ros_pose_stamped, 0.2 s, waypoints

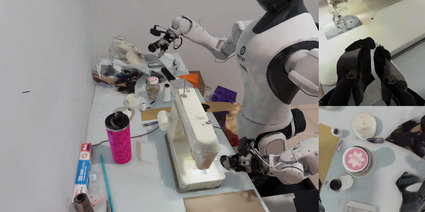R 455 -457 290, 74 28 -61, 36 -93 -1, 120. L 241 239 96, 83 -48 -27, -50 -86 0, 0. Camera 585 813 819, -11 -80 -58, -99 13 0
right_pose: {position: {x: 0.4548, y: -0.4567, z: 0.2900}, orientation: {x: -0.884, y: -0.162, z: -0.431, w: 0.082}}
right_gripper: {position: 0.1202}
left_pose: {position: {x: 0.2410, y: 0.2391, z: 0.0956}, orientation: {x: 0.769, y: -0.209, z: 0.584, w: 0.156}}
left_gripper: {position: 0.0000}

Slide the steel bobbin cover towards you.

left_pose: {position: {x: 0.2271, y: 0.2401, z: 0.0840}, orientation: {x: 0.778, y: -0.212, z: 0.572, w: 0.154}}
